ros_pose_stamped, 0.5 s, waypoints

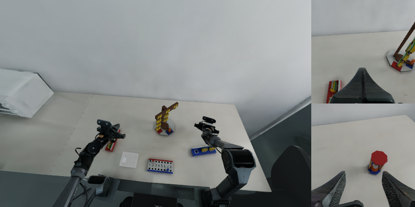R 442 -333 101, 76 -26 -59, -28 -96 6, 61. L 281 261 257, 85 -20 -48, -20 -98 6, 1. Camera -56 18 917, 63 4 -78, 10 -100 2
right_pose: {position: {x: 0.4425, y: -0.3335, z: 0.1009}, orientation: {x: 0.885, y: -0.115, z: 0.442, w: 0.092}}
right_gripper: {position: 0.0606}
left_pose: {position: {x: 0.2809, y: 0.2608, z: 0.2572}, orientation: {x: 0.857, y: -0.072, z: 0.505, w: 0.076}}
left_gripper: {position: 0.0008}

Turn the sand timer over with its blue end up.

right_pose: {position: {x: 0.4615, y: -0.3724, z: 0.0852}, orientation: {x: 0.870, y: -0.203, z: 0.436, w: 0.108}}
right_gripper: {position: 0.0618}
left_pose: {position: {x: 0.2806, y: 0.2606, z: 0.2570}, orientation: {x: 0.857, y: -0.072, z: 0.505, w: 0.076}}
left_gripper: {position: 0.0019}
